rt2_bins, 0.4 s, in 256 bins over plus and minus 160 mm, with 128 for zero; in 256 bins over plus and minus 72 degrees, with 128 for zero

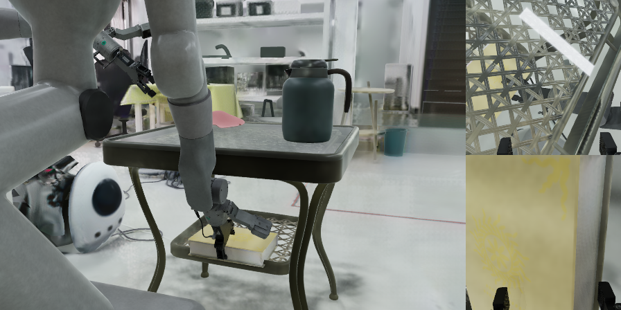R 339 -221 49, 64 3 -77, -77 2 -64, 70. L 340 3 483, 7 -76 -64, -72 -48 49, 70. Camera -695 -595 500, 93 32 -18, 33 -95 0

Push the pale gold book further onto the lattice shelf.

0 129 128 132 128 125 127 0 128 128 128 128 128 128 0
